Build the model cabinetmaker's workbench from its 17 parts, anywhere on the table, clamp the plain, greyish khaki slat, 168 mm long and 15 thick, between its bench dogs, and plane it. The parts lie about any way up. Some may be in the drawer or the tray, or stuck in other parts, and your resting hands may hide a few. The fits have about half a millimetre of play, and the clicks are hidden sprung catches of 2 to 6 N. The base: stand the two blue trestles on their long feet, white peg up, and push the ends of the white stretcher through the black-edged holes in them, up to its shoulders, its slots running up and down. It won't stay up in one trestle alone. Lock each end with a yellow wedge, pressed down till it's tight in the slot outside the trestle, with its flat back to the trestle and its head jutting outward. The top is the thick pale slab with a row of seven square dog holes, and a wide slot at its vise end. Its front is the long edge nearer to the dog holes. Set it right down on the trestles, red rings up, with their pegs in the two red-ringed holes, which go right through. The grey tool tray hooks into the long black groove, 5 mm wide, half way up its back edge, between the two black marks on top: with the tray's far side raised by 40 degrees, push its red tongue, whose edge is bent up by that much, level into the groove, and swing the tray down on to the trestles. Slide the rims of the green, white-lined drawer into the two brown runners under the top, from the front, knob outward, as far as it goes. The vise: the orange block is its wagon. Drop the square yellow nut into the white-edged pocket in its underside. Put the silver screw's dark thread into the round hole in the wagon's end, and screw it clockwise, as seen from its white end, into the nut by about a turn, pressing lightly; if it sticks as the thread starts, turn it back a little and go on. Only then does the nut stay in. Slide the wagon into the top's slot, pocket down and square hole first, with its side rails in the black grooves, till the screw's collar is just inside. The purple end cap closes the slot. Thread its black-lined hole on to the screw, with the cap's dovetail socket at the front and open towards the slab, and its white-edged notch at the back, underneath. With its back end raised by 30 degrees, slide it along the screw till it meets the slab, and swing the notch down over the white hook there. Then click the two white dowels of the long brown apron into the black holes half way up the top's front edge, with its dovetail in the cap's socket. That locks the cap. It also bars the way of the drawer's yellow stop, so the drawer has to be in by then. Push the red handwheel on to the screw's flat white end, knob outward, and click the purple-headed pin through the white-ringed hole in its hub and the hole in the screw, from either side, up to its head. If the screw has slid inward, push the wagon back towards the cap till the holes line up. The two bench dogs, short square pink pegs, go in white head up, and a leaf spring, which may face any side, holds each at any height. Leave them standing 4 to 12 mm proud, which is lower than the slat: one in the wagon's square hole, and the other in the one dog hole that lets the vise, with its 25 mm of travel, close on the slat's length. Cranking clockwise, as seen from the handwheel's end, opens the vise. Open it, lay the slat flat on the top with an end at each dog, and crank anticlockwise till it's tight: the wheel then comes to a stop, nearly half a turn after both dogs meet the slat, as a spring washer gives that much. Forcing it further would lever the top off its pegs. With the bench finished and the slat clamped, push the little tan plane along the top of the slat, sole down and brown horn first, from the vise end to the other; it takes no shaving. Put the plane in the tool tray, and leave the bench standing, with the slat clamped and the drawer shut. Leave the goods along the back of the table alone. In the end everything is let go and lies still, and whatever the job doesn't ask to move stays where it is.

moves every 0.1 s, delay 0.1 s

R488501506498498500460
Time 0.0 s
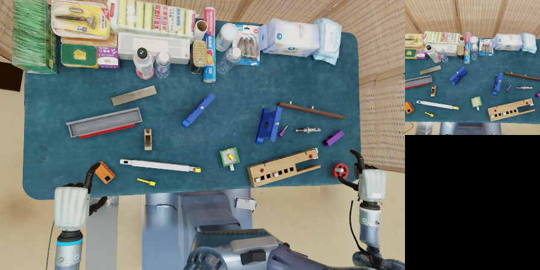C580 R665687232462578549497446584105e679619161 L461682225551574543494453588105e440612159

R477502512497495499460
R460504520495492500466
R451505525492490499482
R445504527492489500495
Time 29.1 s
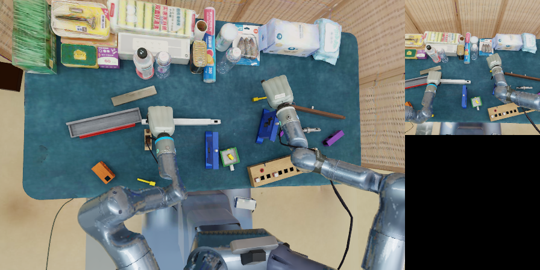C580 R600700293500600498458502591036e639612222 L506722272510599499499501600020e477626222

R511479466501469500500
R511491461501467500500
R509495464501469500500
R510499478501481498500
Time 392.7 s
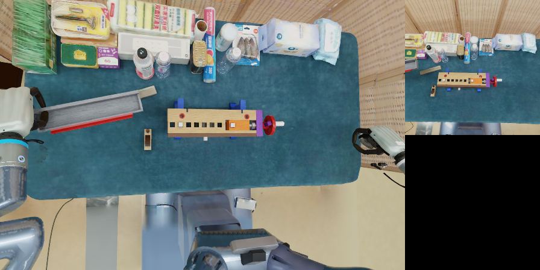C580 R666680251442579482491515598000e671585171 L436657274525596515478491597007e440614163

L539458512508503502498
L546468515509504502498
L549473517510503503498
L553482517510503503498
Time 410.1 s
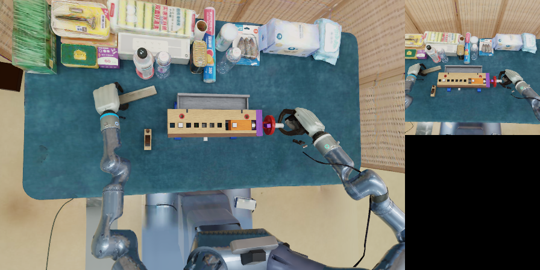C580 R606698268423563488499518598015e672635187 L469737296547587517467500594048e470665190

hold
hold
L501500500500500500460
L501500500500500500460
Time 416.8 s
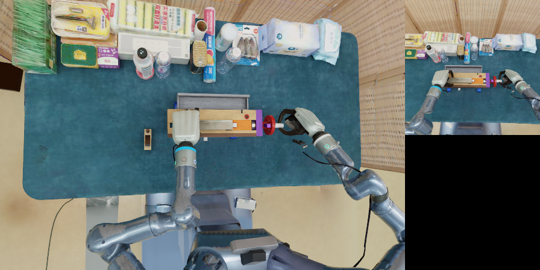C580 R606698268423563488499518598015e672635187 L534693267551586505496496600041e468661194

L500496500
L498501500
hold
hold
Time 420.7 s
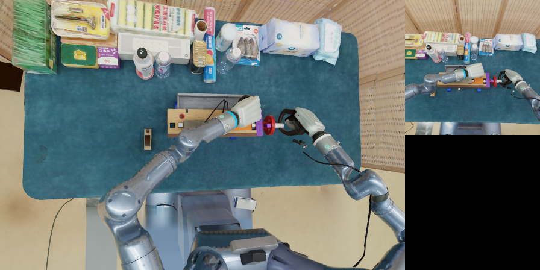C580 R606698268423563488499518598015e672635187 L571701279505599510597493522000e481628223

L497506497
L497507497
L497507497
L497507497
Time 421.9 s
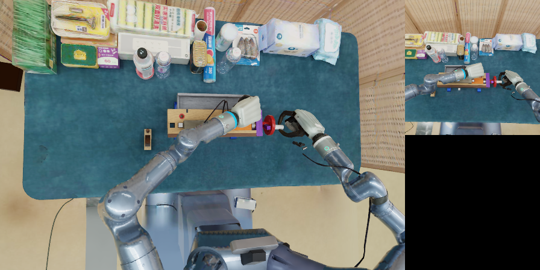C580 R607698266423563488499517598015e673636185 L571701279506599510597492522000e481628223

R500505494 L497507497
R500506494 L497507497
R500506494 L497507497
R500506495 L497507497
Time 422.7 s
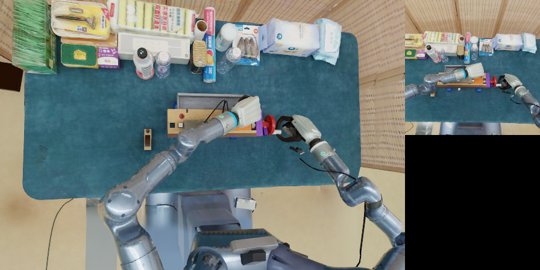C580 R606703262423563488499518598015e672640181 L571701279506599510597492523000e481628223

R500508500 L497508497
R500508500 L497508497
R500506500 L497507497
R499506502 L497507497
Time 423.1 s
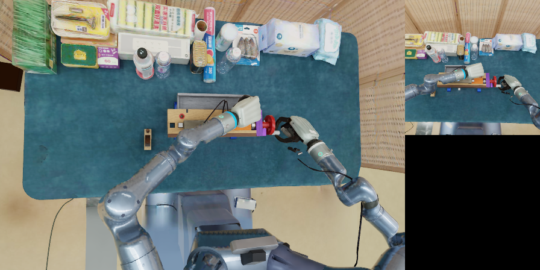C580 R607705262423563488499518598015e672642180 L571701279506599510597492522000e481629223

R499507503 L497507497
R499507504 L497507497
R499505504 L497507497
R499505504 L497507497
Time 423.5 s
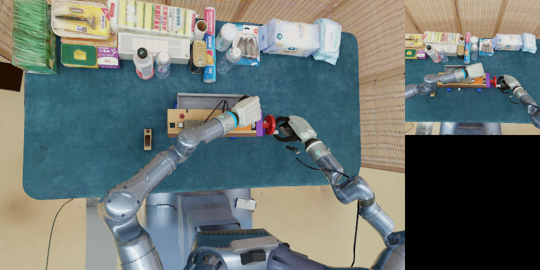C580 R607708263423563488500518598015e671644180 L571701279506599510597492522000e481629223

R499504505 L497507497
R499504506 L497507497
R499504506 L497507497
R499503506 L497507497
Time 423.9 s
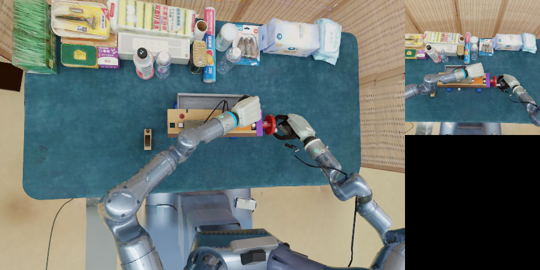C580 R607710265424563488500518598015e670644182 L571701279506599510597492522000e481629223

R498502507 L497507497
R498502507 L497507497
R498502507 L497507497
R498500507 L497507497
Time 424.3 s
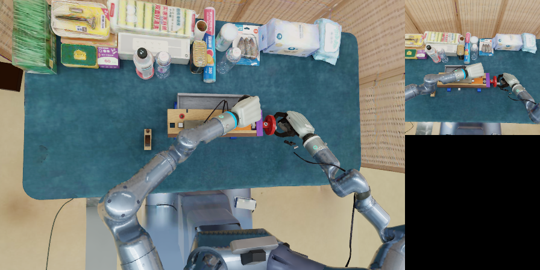C580 R607711268424563488500518598015e669645184 L571701279506599510597492522000e481629223

R498499507 L497507497
R499499507e497502504 L497507497
R499499507e498502503 L497507497
R498498507 L497507497
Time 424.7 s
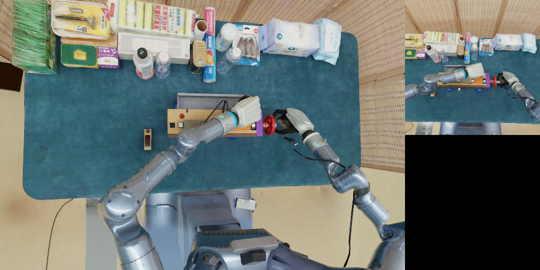C580 R607711270424563488500518598015e668645186 L571701279506599510597492522000e481629223

R498496507 L497507497
R499495507 L497507497
R499495506 L497507497
R499495506 L497507497
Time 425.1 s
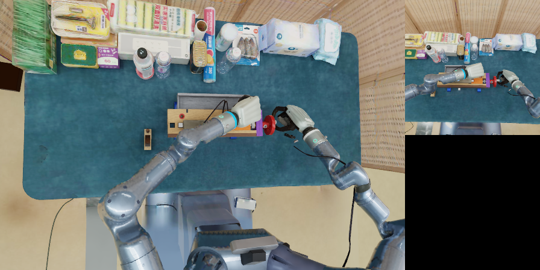C580 R607711272424563488500518598015e668644188 L571701279506599510597492522000e481629223

R499494506 L497507497
R499492506 L497507497
R499492505 L497507497
R499492504 L497507497
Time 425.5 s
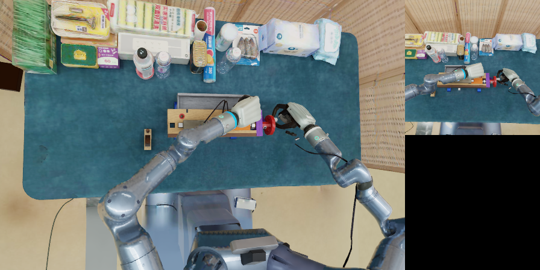C580 R607708275424563488500518598015e668642190 L571701279506599510597492522000e481629223

R499492502 L497507497
R499492502 L497507497
R499492502 L497507497
R499492501 L497506497
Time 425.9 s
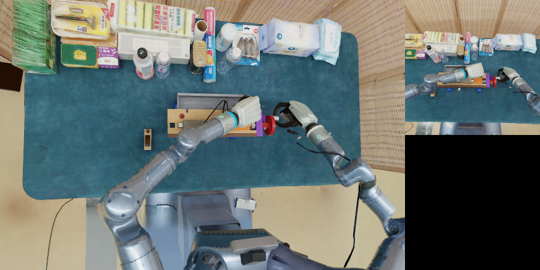C580 R607706275424563488499518598015e668640191 L571701279506599510597492522000e481629223

R499491500 L497506498
R499491499 L497507497
R499492499 L497507497
R499493498 L497507497
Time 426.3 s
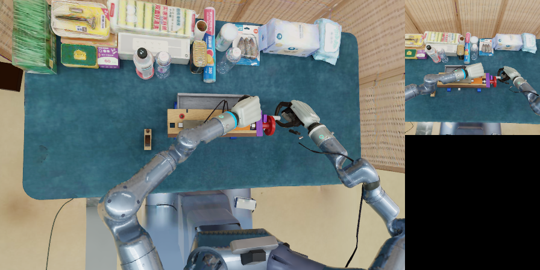C580 R606703275424563488499518598015e669638191 L571701279506599510597492522000e481629223

R499493497 L497508497
R499493496 L497508497
R499493497 L497508497
R499494496 L497507497
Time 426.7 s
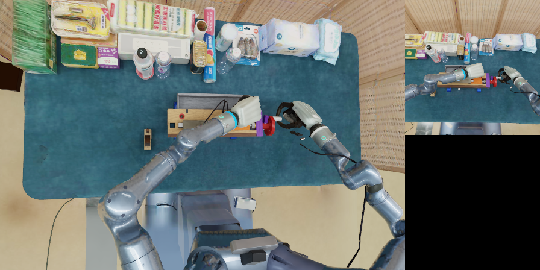C580 R607700274424564488499518598015e670637190 L571701279506599510597492522000e481629223

R499494494 L497507497
R499495494 L497507497
R499496494 L497507497
R499497493 L497507497
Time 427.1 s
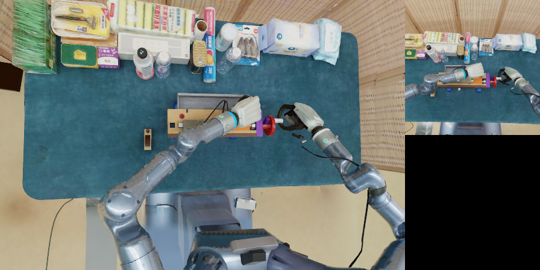C580 R607699272424563488499518598015e671636189 L571701279506599510597492522000e481629223

R499497493 L497507497
R499498492 L497507497
R499499493e501505493 L497507497
R499500493e501506492 L497507497
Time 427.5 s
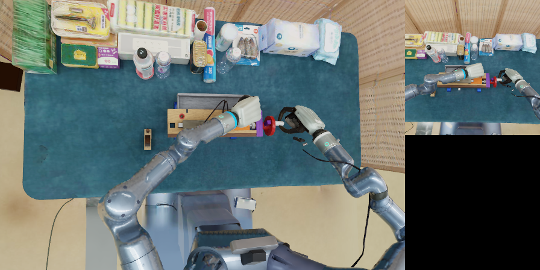C580 R607698269424564488499517598015e672636187 L571701279506599510597492522000e481629223

R499502492 L497507497
R499502492 L497507497
R498503492 L497507497
R498504492 L497507497
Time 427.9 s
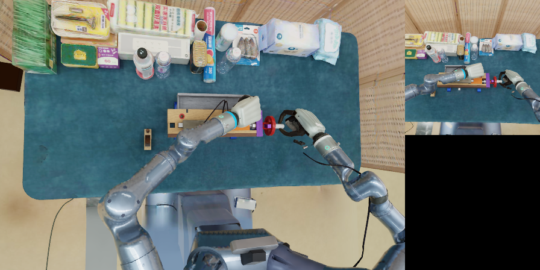C580 R607698267424564489499517599015e672638184 L571701279506599510597492522000e481629223

R498506492 L497507497
R498507492 L497507497
R498507491 L497507497
R498506493 L497507497
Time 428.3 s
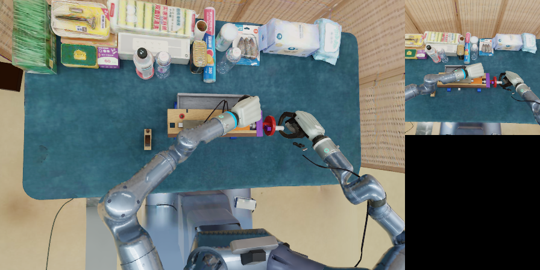C580 R607698265424564489500516599015e672639183 L571701279506599510597492522000e481629223

R498506495 L497507497
R498505496 L497507497
R500500500500500500490 L497508497
L497508497
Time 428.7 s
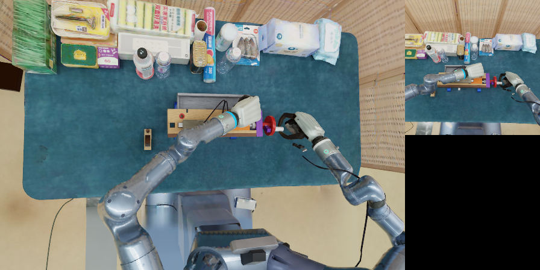C580 R607699265424564489500516599015e672640182 L571701279506599510597492522000e481629223

L497507497
L497507497
R499503497 L497507497
R497505495 L497507497
R497505495 L497507497
R498505496 L497507497
R498504496 L497507497
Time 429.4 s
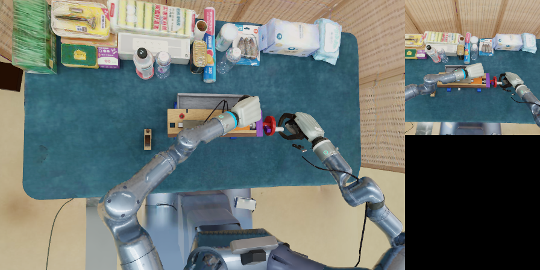C580 R607699265424564490500515599015e672640181 L571701279506599510597492522000e481629223

R498504496 L497508497
R498504496 L497508497
R498504496 L497507497
R498504496 L497507497
R498504496 L497507497
R499502498499500500526 L497507497
R500501500500500500526 L497507497
R500501499500500500515 L497507497
R500500500500500500505 L497507497
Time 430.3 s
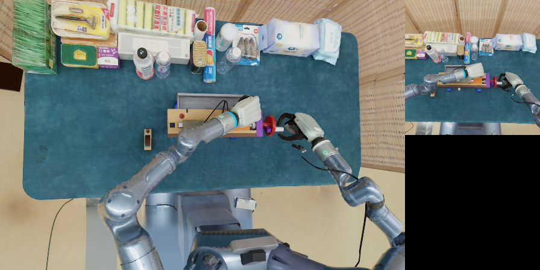C580 R607699264424564490500515599028e672640181 L571701279506599510597492522000e481628223

L497507497
L497507497
L497507497
L497507497
L497507497
L497507497
L497507497
L497507497
R505491501 L497496497
R510482503 L497485498
R526476500502499498500 L489474499498497500500
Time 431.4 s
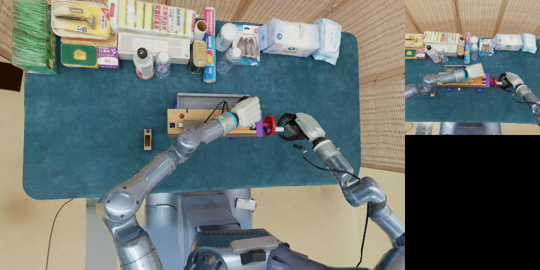C580 R608697264424564490500516599028e673637180 L570700278505599510597493522000e479626222

R538475495503498497500 L479469499496494498500
R550480490503498495500 L459482497493489497500
R554484487504498493500 L444494496491486496500
R557487485504498493500e504455467 L438500494490485495500
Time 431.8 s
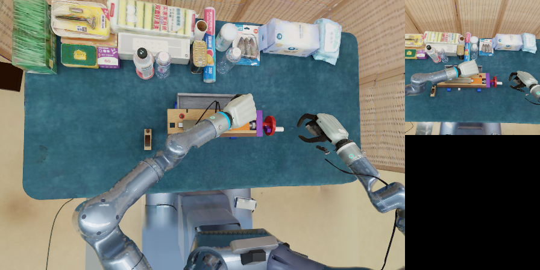C580 R627688261429570490497510599028e678619171 L555691276508600501593492536000e468617217

R556489484504497493500 L439499494490485494500
R556488485504498495500 L442499492490485494500
R556488484504497494500 L441499493490485494500
R553488485504497493500 L442500493490486494500
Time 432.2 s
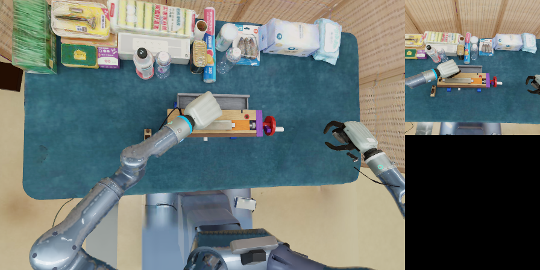C580 R647684256435575491493506600029e678602163 L533690273516598491584491554000e455615206

R547489486503497493500 L441501493490486495500
R535492489502498495500e493482503 L441504492490486495500
R526495492502498496500 L441507492490485494500
R512496497 L443514491489485494500
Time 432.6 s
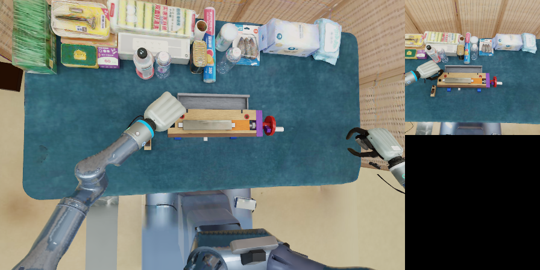C580 R665680251442581493490502599029e674591164 L506692270529594481567494574000e448611195

R504499498 L445519491490486495500e496500492
L461534493492489496500e498516499
L475546496494491496500
L493553494495495496500
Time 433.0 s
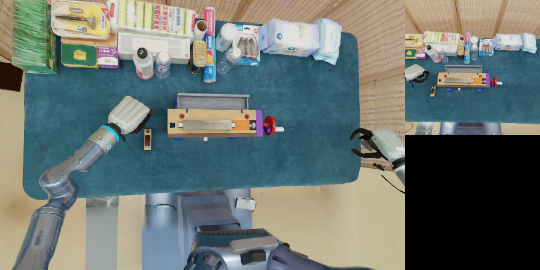C580 R666680251442581493490501599029e674590164 L488705268539589476553500585000e447617192

L500553496497498498500
L506540496
L507529495
L505514497
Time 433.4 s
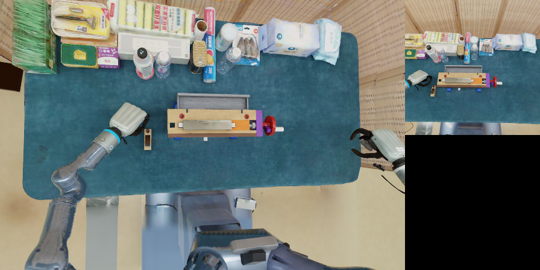C580 R666680251442581493489501599029e674590164 L488722267540588475551501586000e449630194

L502505497
hold
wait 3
L503508499500500500534
L505516498501500499534
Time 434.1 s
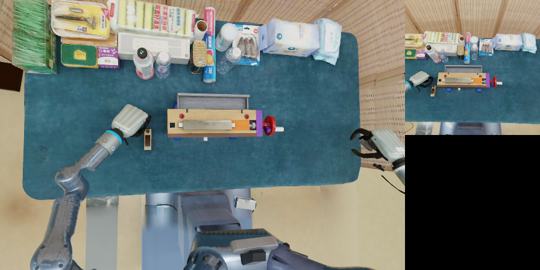C580 R666680251442581493489501599029e674590164 L489724266540588475552501586004e450633194

L506519496500500499519
L505517496500500500505
L504512498
L503509498
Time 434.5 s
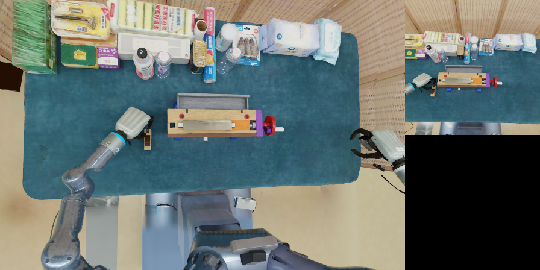C580 R666680251442581493489501599029e674590164 L491731265541588475552500586026e451639194

L501504499
hold
hold
hold
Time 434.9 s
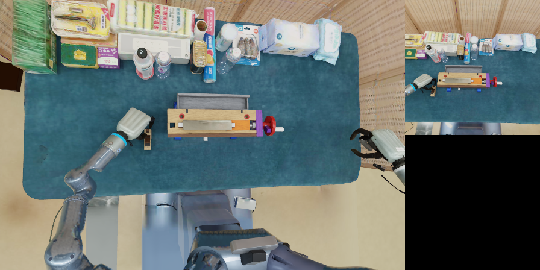C580 R666680251442581493489501599029e674590164 L491732265541588475552500586026e452640194

L500500500500500500470
L500500500500500500470
L500500500500500500493
L500500500500500500493
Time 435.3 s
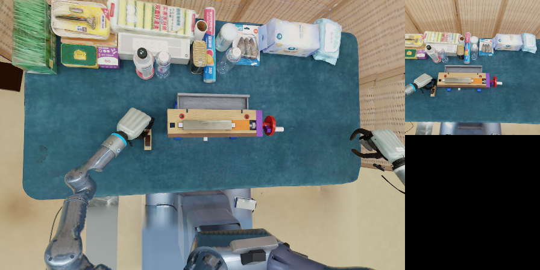C580 R666680251442581493489501599029e674590164 L491732265541588475552500586012e451639193

L500500500500500500493
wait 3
L500492500
L500483500
L498470502
L497461502
L497459503
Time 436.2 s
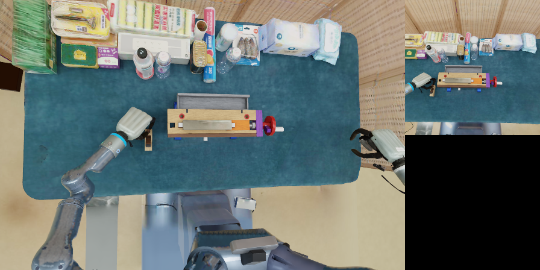C580 R666680251442581493489501599029e674590164 L492721264541588475553500585012e448631192

L497462502
L497470501
L498477502
L499489501
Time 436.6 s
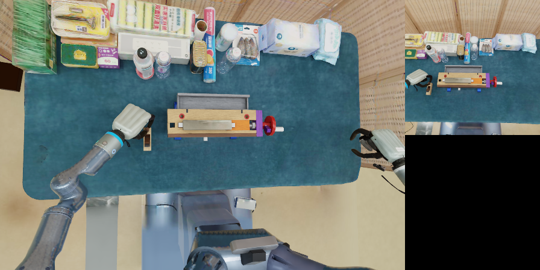C580 R666680251442581493489501599029e674590164 L491709265541588475552500585012e445621190

L500496501
hold
hold
hold
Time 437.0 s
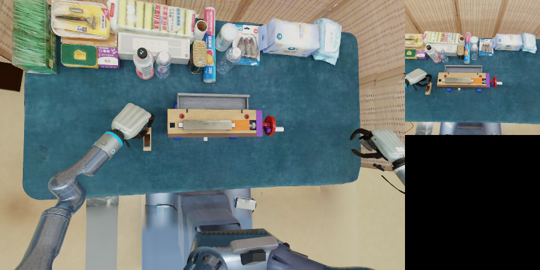C580 R666680251442581493489501599029e674590164 L491707265541588475552500585012e445619190

L499500501e500500501
L499501502e500500501
L498503502501500502493e501500501
L498505502501501504493e501501501
L497507502501502505493e501501502
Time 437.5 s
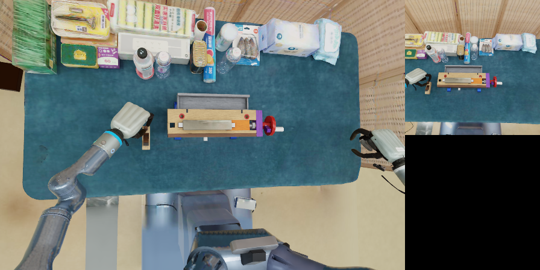C580 R666680251442581493489501599029e674590164 L490708266539589476552500586012e445619190

L494508504503503507493e501502503
L493509504503503508493e501502503
L492511504503502509493e502502503
L492512505504503510493e502502504
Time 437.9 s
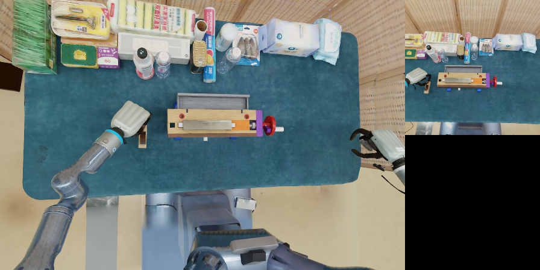C580 R666680251442581493489501599029e674590164 L487711267528594479555503584012e446619191

L492512505503503510493e502503504
L490512506503504512493e502503504
L488512506504505514493e503503505
L487512507504506514493e503503505
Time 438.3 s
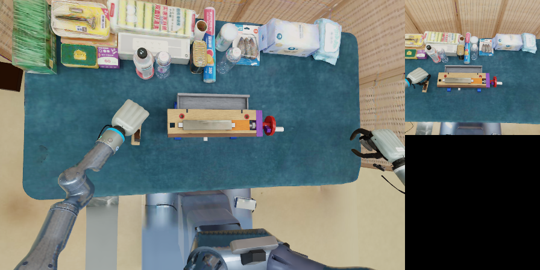C580 R666680251442581493489501599029e674590164 L482716270507598484560509580012e447620193

L487513506503505514493e503504506
L484513506504507517493e503504506
L485512505503507516493e504504506
L484512505503508517493e504504506
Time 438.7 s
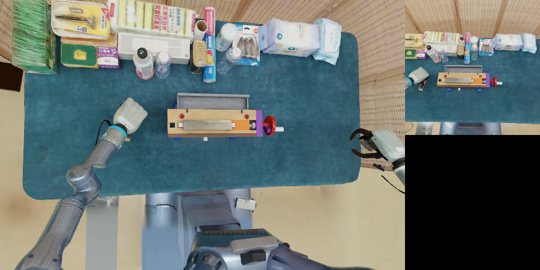C580 R666680251442581493489501599029e674590164 L476721273483598490564519575012e448622195

L482511505502508519493e504504506
L482510504501508519493e505504507
L482508505502511520493e505504507
L482507505502512521493e505505506
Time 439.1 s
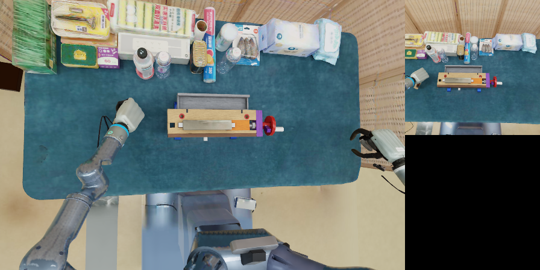C580 R666680251442581493489501599029e674590164 L468725275455589497566535566012e450623198

L482505505501512522493e505505507
L483503504500512522493e505505507
L485503502499511520493e505505506
L486502502498512521493e506505507
